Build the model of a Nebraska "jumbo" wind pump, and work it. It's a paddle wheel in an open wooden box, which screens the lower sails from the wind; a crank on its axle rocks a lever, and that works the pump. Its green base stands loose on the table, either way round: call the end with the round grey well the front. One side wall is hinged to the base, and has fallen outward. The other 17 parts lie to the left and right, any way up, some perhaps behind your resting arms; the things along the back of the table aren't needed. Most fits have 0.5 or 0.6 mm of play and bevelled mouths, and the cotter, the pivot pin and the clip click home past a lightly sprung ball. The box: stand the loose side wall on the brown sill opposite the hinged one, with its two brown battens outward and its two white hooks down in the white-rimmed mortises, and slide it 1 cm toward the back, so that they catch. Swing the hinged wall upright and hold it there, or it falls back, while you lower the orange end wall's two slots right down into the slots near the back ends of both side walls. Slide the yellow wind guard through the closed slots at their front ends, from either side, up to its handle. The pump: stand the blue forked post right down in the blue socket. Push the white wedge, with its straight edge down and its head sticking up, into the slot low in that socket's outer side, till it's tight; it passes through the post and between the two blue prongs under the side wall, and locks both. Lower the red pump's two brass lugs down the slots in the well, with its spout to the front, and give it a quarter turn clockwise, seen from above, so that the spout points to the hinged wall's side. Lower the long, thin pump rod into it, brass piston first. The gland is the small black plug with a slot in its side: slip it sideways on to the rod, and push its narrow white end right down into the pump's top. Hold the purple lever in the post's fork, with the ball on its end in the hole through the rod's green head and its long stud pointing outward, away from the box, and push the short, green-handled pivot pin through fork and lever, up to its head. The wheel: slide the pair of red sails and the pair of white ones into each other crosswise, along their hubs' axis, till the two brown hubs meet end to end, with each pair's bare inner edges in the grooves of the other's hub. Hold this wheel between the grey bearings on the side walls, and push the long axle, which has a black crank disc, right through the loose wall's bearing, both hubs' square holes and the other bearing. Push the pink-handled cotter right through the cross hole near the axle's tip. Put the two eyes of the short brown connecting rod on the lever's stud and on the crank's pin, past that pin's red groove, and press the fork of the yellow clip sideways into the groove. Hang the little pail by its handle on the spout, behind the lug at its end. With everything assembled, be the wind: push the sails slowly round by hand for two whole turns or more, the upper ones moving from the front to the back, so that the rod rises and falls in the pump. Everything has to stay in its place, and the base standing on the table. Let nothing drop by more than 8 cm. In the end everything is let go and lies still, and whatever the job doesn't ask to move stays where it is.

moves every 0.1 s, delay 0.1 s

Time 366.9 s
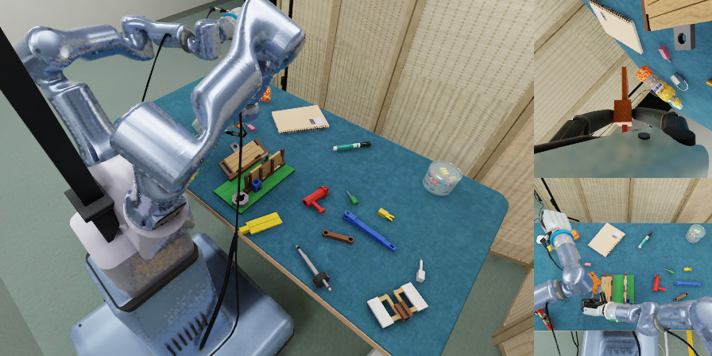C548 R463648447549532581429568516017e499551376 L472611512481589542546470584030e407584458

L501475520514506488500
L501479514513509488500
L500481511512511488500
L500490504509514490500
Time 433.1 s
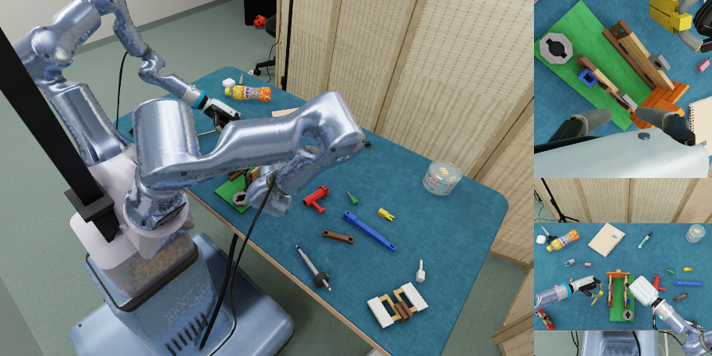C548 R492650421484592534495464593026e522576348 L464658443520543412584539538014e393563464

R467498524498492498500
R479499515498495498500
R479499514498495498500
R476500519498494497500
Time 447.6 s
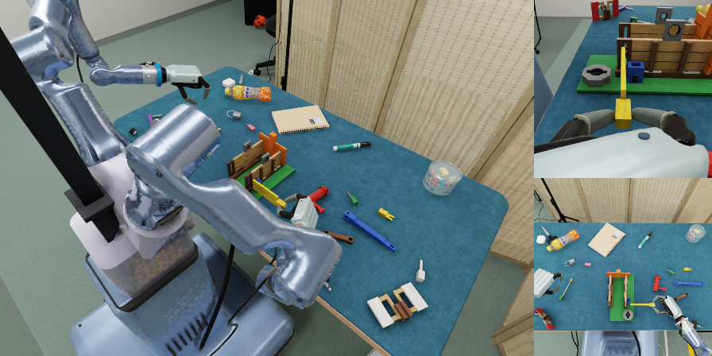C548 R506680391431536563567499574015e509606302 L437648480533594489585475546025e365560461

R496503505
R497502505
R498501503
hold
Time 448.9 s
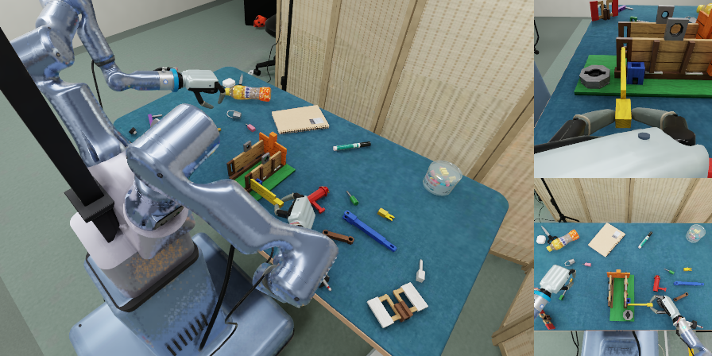C548 R505680393431536563567499574015e508608303 L456649472534594491584475548017e375566464

L534501481499499500494
L534500481
L534500482499499499500
L535501481
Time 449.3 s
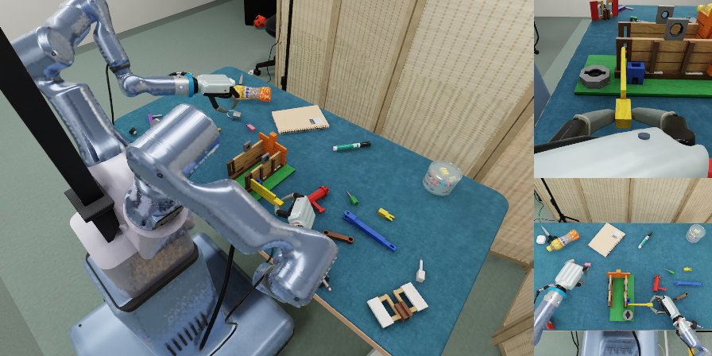C548 R505680393431536563567499574015e508608303 L468650466534594491583475550012e384571464

L534501480
L534501481499499499490
L534501483500498500490
L534500481
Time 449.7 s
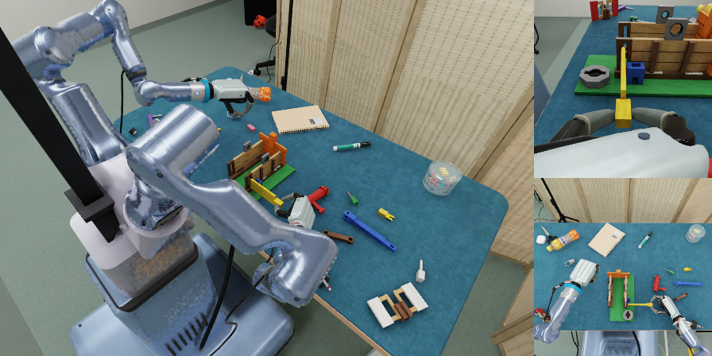C548 R505680393431536563567499574015e508608303 L480651460534594492582475552000e393576463

L534500481
L532501483499499499500
L529501484
L521500488
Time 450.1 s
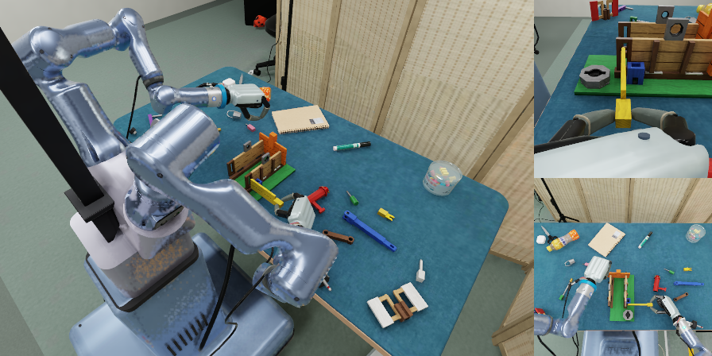C548 R505680393431536563567499574015e508608303 L492651454534594491581475553000e403581460

L514505493
L511510496
L509512495
L508509495
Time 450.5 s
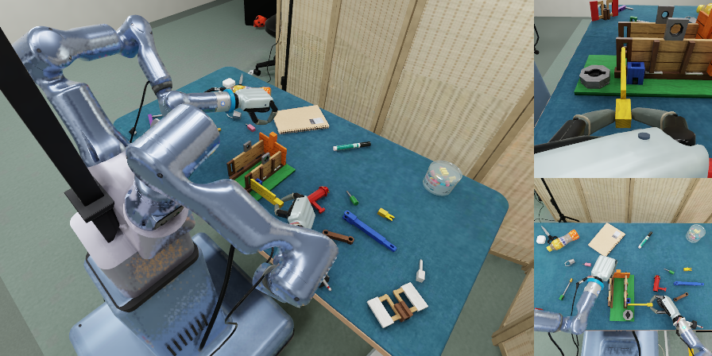C548 R505680393431536563567499574015e508608303 L496654452534594492581475553000e408584458

L507506496
L507505496
L506505496
L506505496
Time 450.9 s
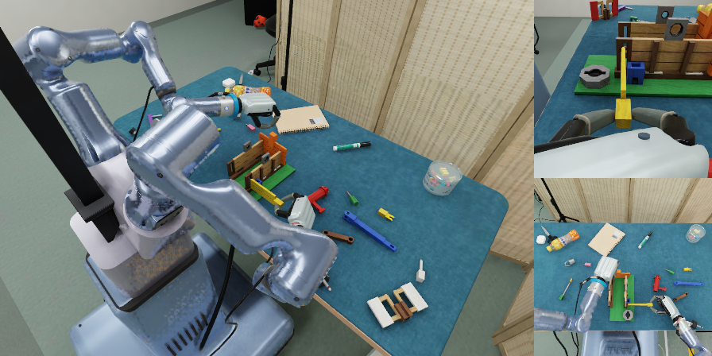C548 R505680393431536563567499574015e508608303 L498657451534594491581475553000e410587456

L506505497
L505502498
L503500498
L502499499
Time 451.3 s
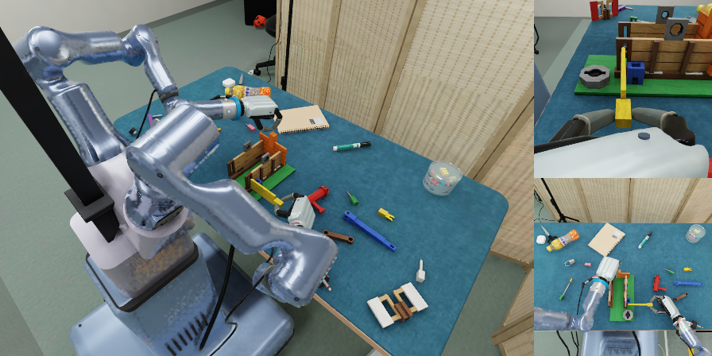C548 R505680393431536563567499574015e508608303 L499658451534593491581475553000e411588455

L501499499
L501498499
L501499499
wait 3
L501502500501499500500
L502505501
L501508500
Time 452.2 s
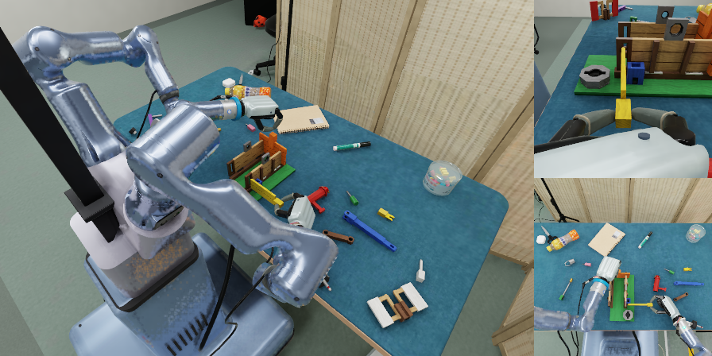C548 R505680393431536563567499574015e508608303 L500659451535593492581474553000e411589455

L500508499
L499507499
L498508500
L498509501
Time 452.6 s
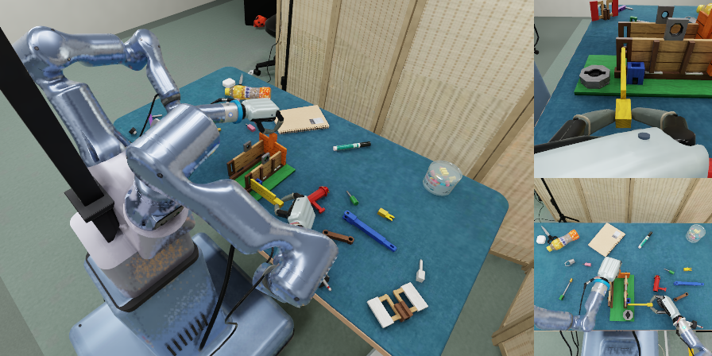C548 R505680393431536563567499574015e508608303 L500661450535593492581474553000e411591454

L498508500
L499504500
L499502500
L499502500
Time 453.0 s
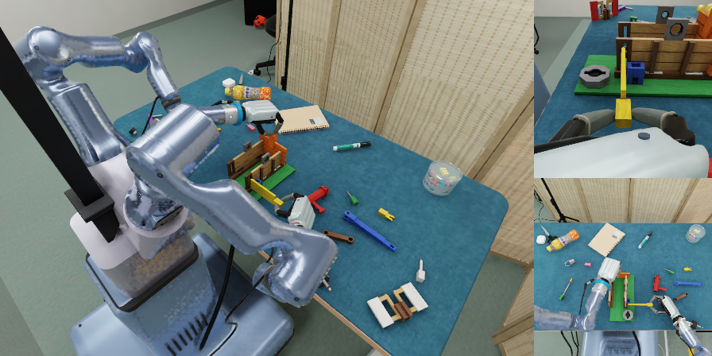C548 R505680393431536563567499574015e508608303 L500663450535593492581474553000e411591454

L499501500
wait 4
L498493501
L497485501
L495475503
L492470504
L495479504
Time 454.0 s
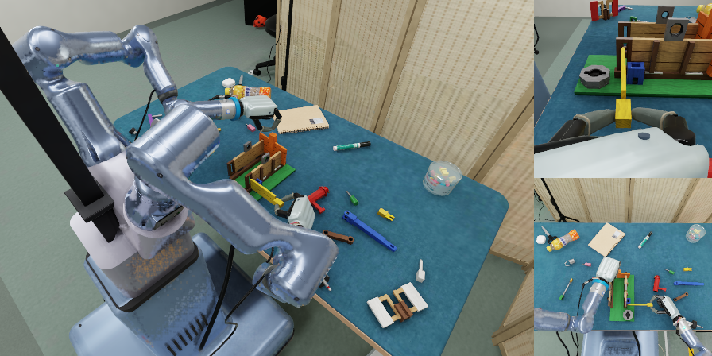C548 R505680393431536563567499574015e508608303 L498654450534594492581475553000e409587456

L498492504
hold
hold
hold
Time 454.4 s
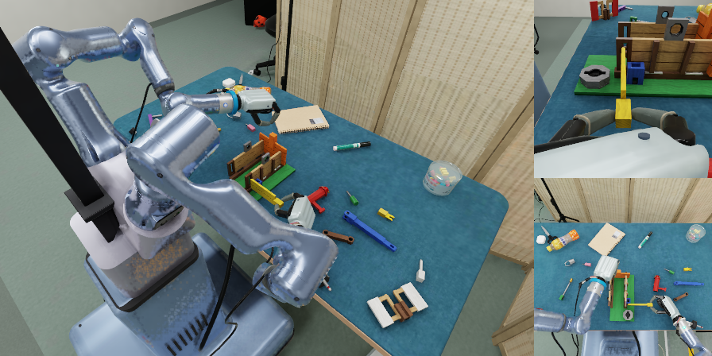C548 R505680393431536563567499574015e508608303 L497653451535593492581474553000e408585458

hold
L489502490504506501514
L478505480507512502507
L480505483505510502500
L480505485506510502500
L477505481508514502500
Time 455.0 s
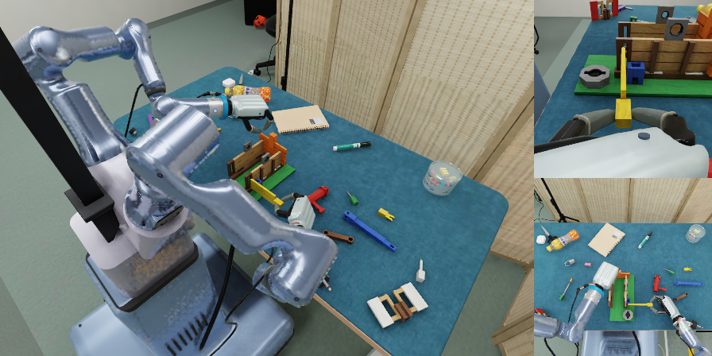C548 R505680393431536563567499574015e508608303 L488655443531595496590473535005e404585459

L483505486505510502500
L484505489506510502506
L481505485508514502506
L478509482509517503506
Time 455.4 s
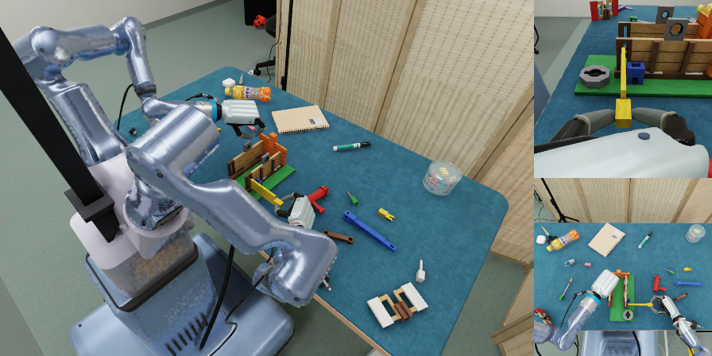C548 R505680393431536563567499574015e508608303 L482657437528596499594473519005e401583460

L479508485509516503506
L481508487509516503507
L483507488509517503506
L486507492510517503507
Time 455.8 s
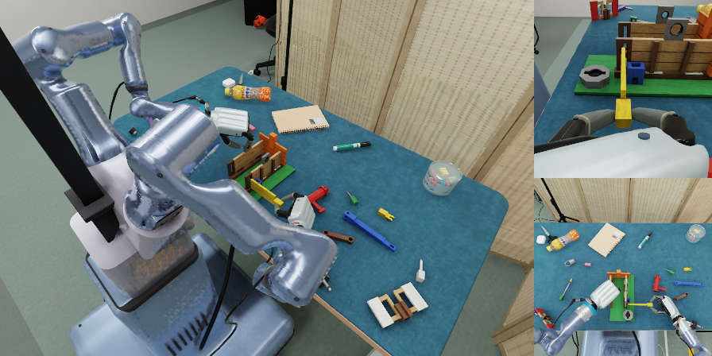C548 R505680393431536563567499574015e508608303 L474661431524597505597477493011e399580462

L488507494510517502506
L490507496510517502508
L491508497510517503506
L495507500510517503506
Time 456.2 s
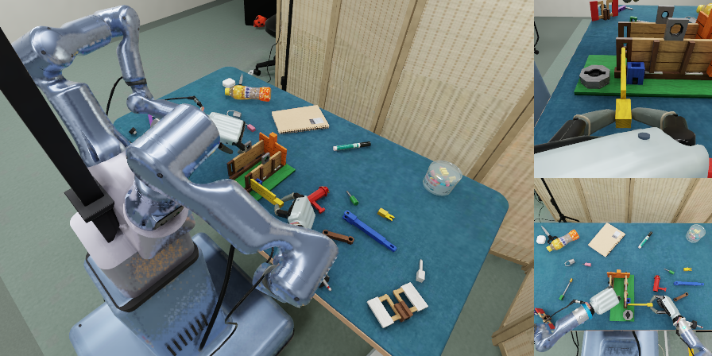C548 R505680393431536563567499574015e508608303 L468664429522597513592484465017e400575462

L496507502510517502500
L498506505510518502500
L500507506510518503500
L503507509511517502500
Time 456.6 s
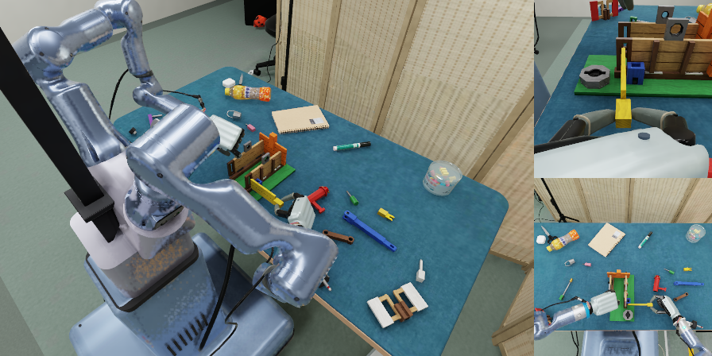C548 R505680393431536563567499574015e508608303 L467667431522595520582493443018e405570461

L504507510511517502500
L505510508507511502500
L506511505503505500500
L503511501
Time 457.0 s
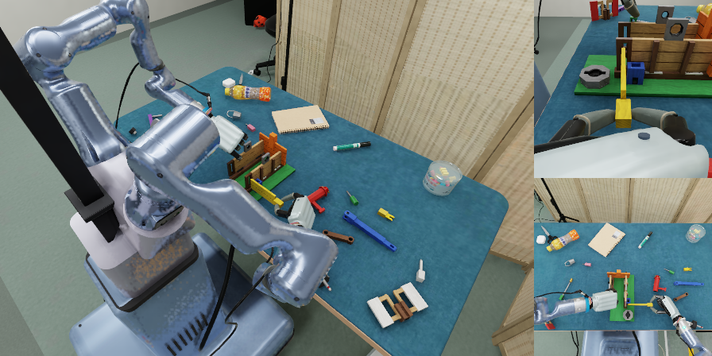C548 R505680393431536563567499574015e508608303 L469671434523594525574499433018e409570459

L502509501500502500500
L502508501
L502508501
L502508500501501500500
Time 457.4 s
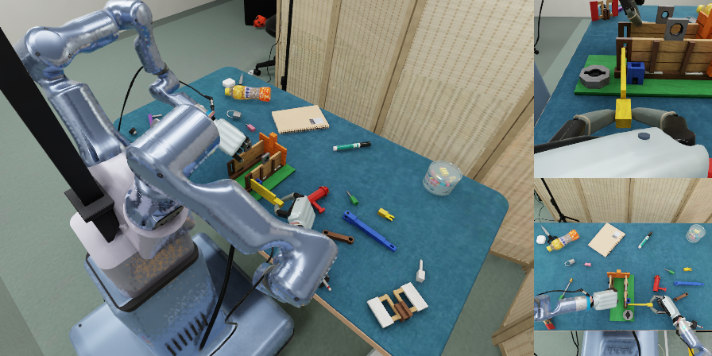C548 R505680393431536563567499574015e508608303 L470674435524594525573500432018e410572459

L501508500
L501506500
L500503500
hold
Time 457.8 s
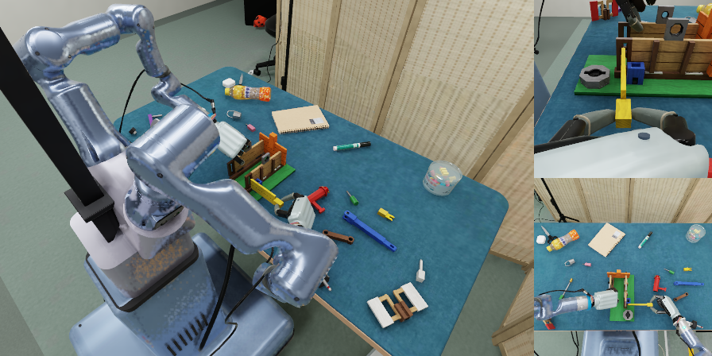C548 R505680393431536563567499574015e508608303 L470676435524594526573500432018e410574459

hold
hold
L500500499500501500480
L500500499500501500480
hold
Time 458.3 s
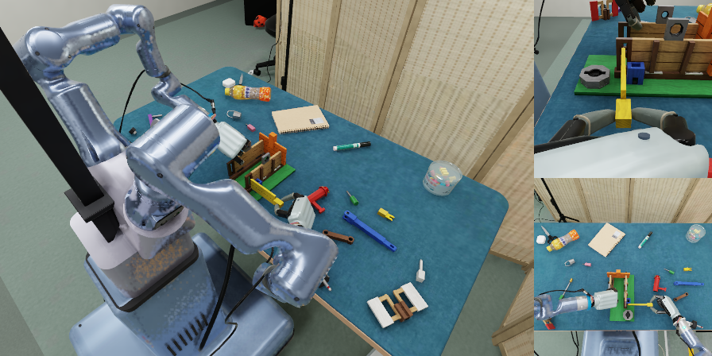C548 R505680393431536563567499574015e508608303 L470676435524594526573500431007e410574459

hold
hold
hold
L500502499
L500505499499501501497
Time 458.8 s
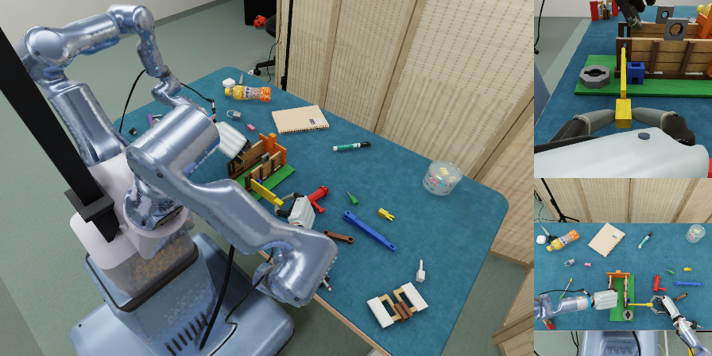C548 R505680393431536563567499574015e508608303 L470676435524594525572500431007e410575458

L500504499
L499504499
L498504499
L498504499
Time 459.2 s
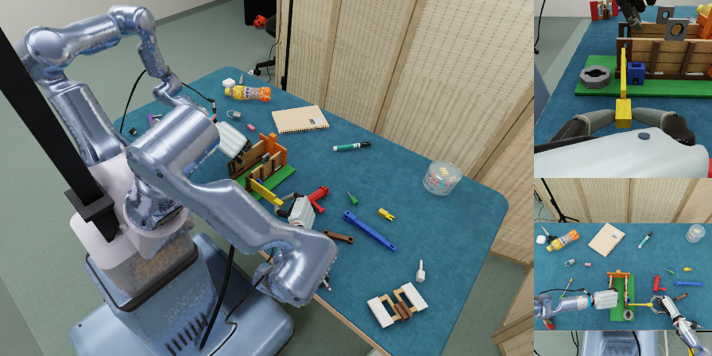C548 R505680393431536563567499574015e508608303 L470676435525594524572499430007e411575458

L498504500
L498504500
L498504499
L498504499
L498504500
L498504500
L498504499
L498504499
L498504500
R499500502499501501490 L498504500
R498499503499501502490 L498504499
R498499502 L498504499
L498504500
L498504500
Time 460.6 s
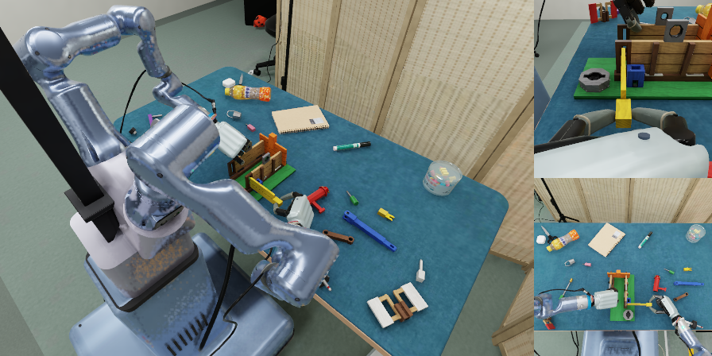C548 R505680393431535564568500573015e508608303 L470676435525594524572499430007e411575458

L498504499
L498504499
L498504500
L498504500
L498504499
L498504499
L498504500
L498504500
L498504499
L498504499
R498500502 L498504500
R496500504 L498504500
R495500505 L498504499
R494500506 L498504499
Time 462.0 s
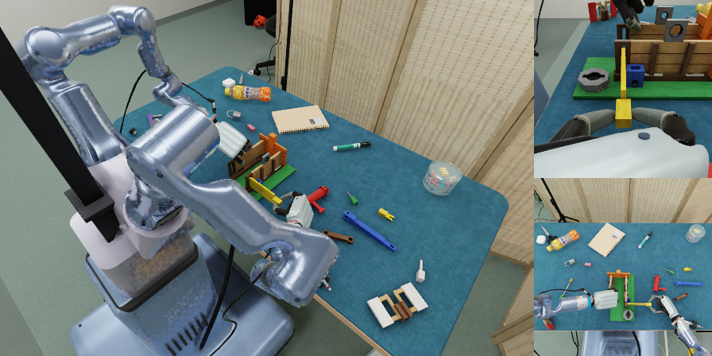C548 R504680395431535563568500573015e508608303 L470676435525594524572499430007e411575458

R496500504 L498504500
R497499502 L498504500
R498500501 L498504499
L498504499
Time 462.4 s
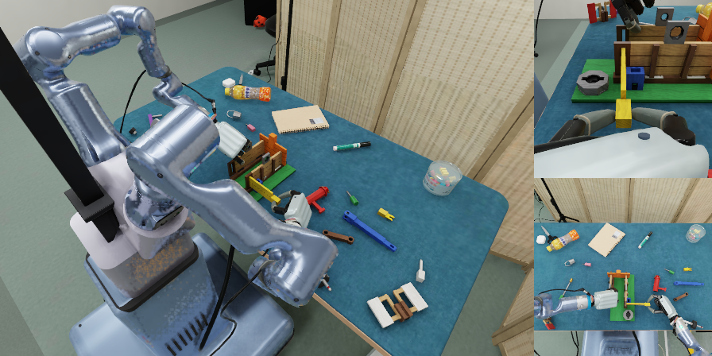C548 R503680395431535564568500573015e507609303 L470676435525594524572499430007e411575458

L498504499
L498504500
L498504500
L498504499
L498504499
L498504500
L498504500
L498504499
L498504499
R493500506 L498504499
R487500512500499500490 L498504499
R483499516 L498504500
R484499516 L498504500
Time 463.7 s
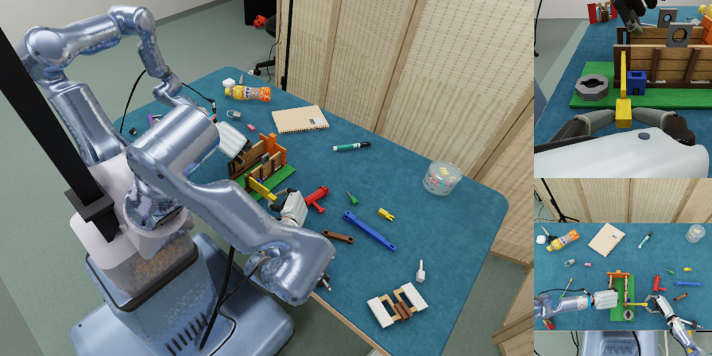C548 R498680400431536563567500574015e506610305 L470676435525594524572499430007e411575458

R485499515 L498504499
R487499513 L498504499
R490499510 L498504499
R495499506 L498504499
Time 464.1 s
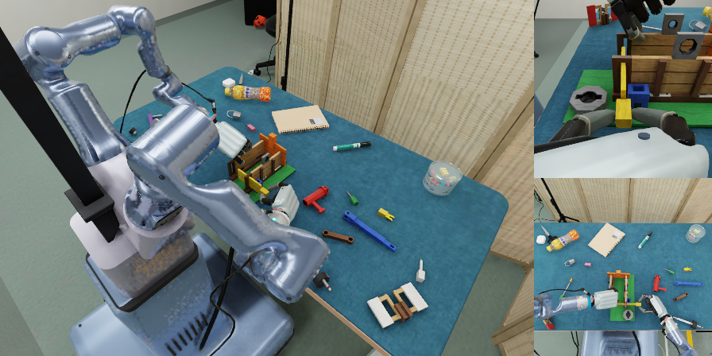C548 R494680404431535563567500574015e505612306 L470676435525594524572499430007e411575458

R496499505 L498504500
R496499506 L498504500
R494499506 L498504499
R495499506 L498504499
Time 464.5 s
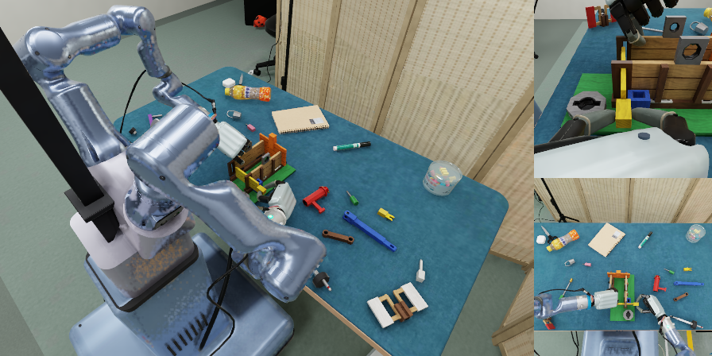C548 R491680406431535563567500574015e504614307 L470676435525594524572499430007e411575458

R495499506 L498504499
R495499505 L498504499
R497499503 L498504499
L498504500
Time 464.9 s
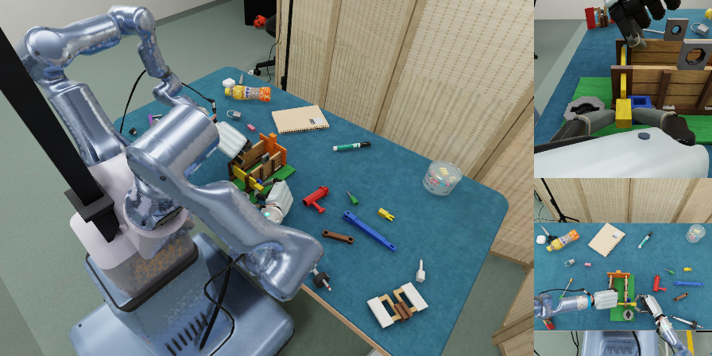C548 R490680407431535563567500574015e503615307 L470676435525594524572499430007e411575458

L498504500
L498504499
L498504499
L498504499
L498504499
L498504500
L498504500
L498504499
L498504499
L498504499
L498504499
R500501500 L498504500
R499501500499500501490 L498504499
L498504499
L498504499
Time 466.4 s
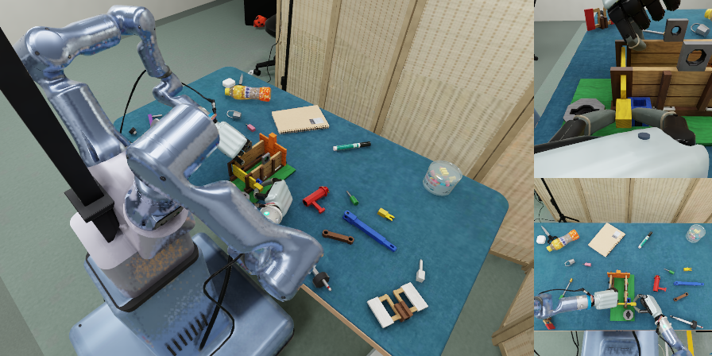C548 R489680408430535563567501574015e503615307 L470676435525594524572499430007e411575458

L498504499
L498504499
L498504499
L498504500
L498504499
L498504499
L498504499
L498504499
L498504499
L498504499
L498504499
R498500503 L498504499
R495500505 L498504499
R494500505 L498504499
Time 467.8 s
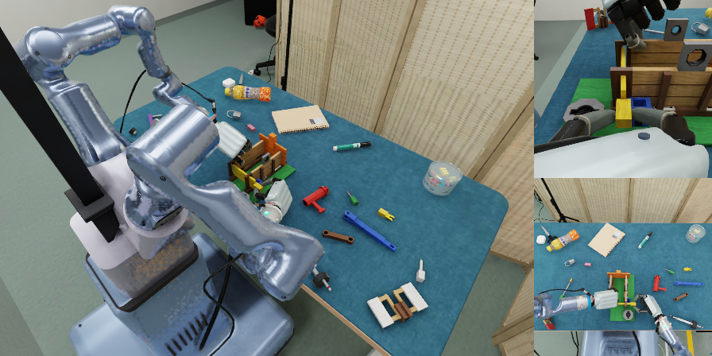C548 R489680409431535563567501574015e503615308 L470676435525594524572499430007e411575458

R494500505 L498504499
R493500505 L498504499
R492500505 L498504499
R493500505 L498504499
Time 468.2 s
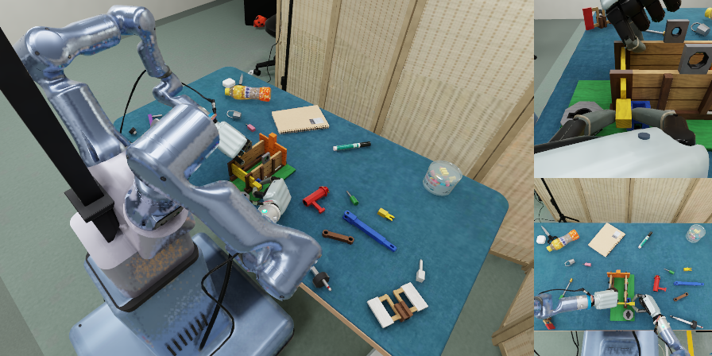C548 R489680409431536563568501573015e503616308 L470676435525594524572499430007e411575458

R494500504 L498504499
R494500503 L498504499
R494500503 L498504498
R493500503 L498504498
R493500503 L498504498
R494500503 L498504498
R494500503 L498504498
R494500503 L498504498
R494500503 L498504498
R494500503 L498504498
R494500503 L498504498
R494500503 L498504498
R494500502500499502490 L498504498
R495500501499499504490 L498504498
R496500501498499505490 L498504498
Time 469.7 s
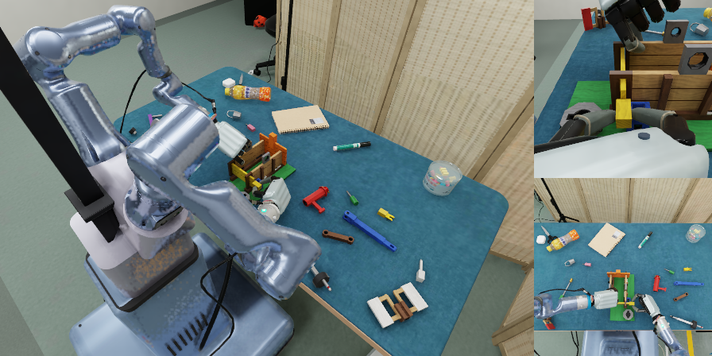C548 R489680410431535563568503573015e503615308 L470676435525594525572499431007e411575458

R497500500498499504490 L498504498
R497500501501499501490 L498504498
R497500501503499498490 L498504498
R497500501505499496490 L498504498
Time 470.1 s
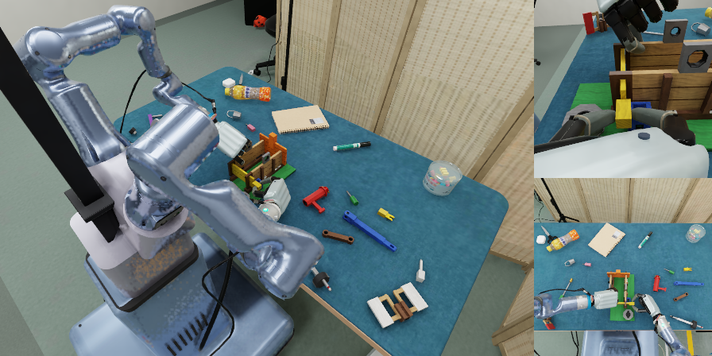C548 R488680410430534563568503574015e503615308 L470676435525594525572499431007e411575458

R497500500505499495490 L498504498
R498500501501499498490 L498504498
R499499502497500503490 L498504498
R498500500497500503490 L498504498
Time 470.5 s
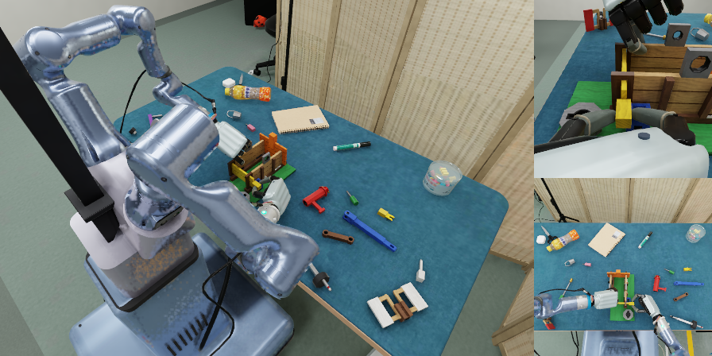C548 R488680410430534563567501574015e502616309 L470676435525594525572499431007e411575458

R497502498 L498504498
R498500498 L498504498
R498499499 L498504498
R499501500 L498504499
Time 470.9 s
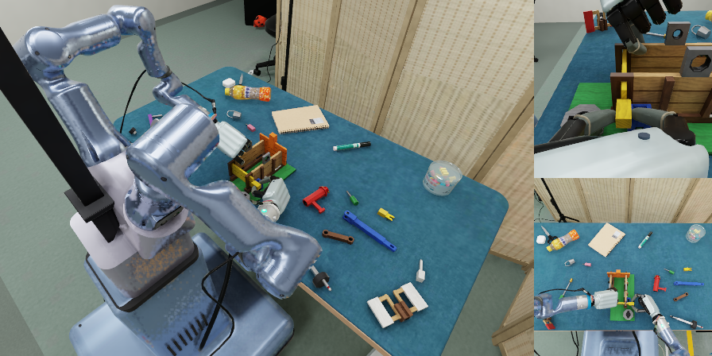C548 R488680410430534563567501574015e503616309 L471676435525594525572499430007e411575458

R500503501 L498504499
R501502502501500500490 L498504498
R501500502502500498490 L498504498
R500498500 L498504499
